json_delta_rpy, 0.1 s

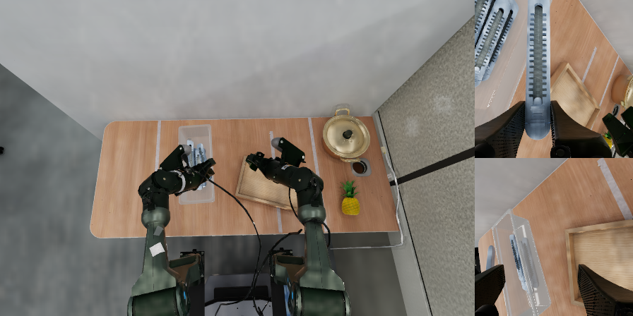R 303 -71 161, 46 47 -75, -25 -74 -62, 71. L 273 91 153, 35 -46 -81, 42 -70 58, 24. Camera 62 -3 931, 32 0 -95, -1 -100 0

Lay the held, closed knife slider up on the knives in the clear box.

{"right": {"position": {"x": -2.1, "y": -5.4, "z": -1.6}, "rotation": {"roll": -3.7, "pitch": -1.6, "yaw": 0.9}, "grip": 0.80}, "left": {"position": {"x": 1.9, "y": 7.1, "z": -6.2}, "rotation": {"roll": 3.5, "pitch": -0.5, "yaw": -1.8}, "grip": 0.00}}
